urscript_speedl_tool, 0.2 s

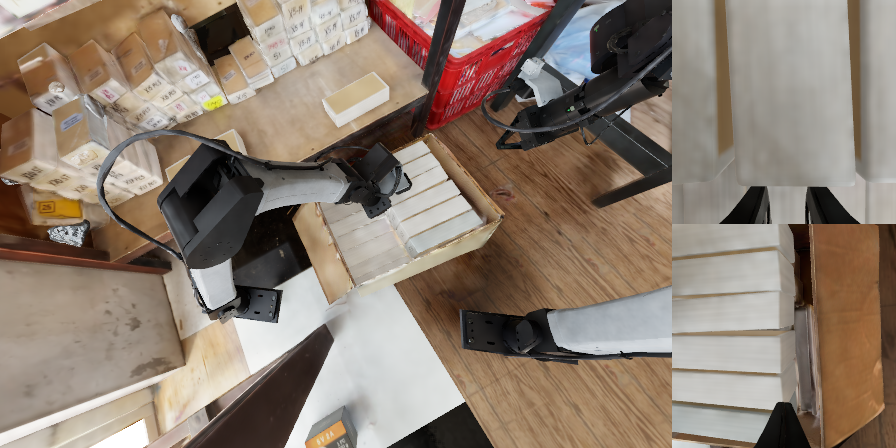R 288 427 297, -34 92 21, 89 24 38, 0. L 45 597 251, 37 91 15, 40 -1 -92, 20. Camera 567, -14 94 30, 99 15 0

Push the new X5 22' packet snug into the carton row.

speedl(in_tool([0.000, 0.000, 0.000, 0.00, 0.00, 0.00]), a=5) # right
rq_move(255) # right
speedl(in_tool([0.004, -0.003, -0.005, 0.00, 0.00, 0.00]), a=5) # left
rq_move(204) # left
